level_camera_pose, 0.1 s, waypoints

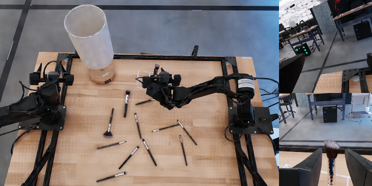R 99 894 539, -12 21 97, 99 7 11, 28. L -393 833 522, -21 1 98, 90 39 19, 80. Camera 1025, 1 91 42, 100 -1 0
R525723385488521597599507511028 L402708380479501598590539519080

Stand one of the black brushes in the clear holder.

R525720382488521597599508510028
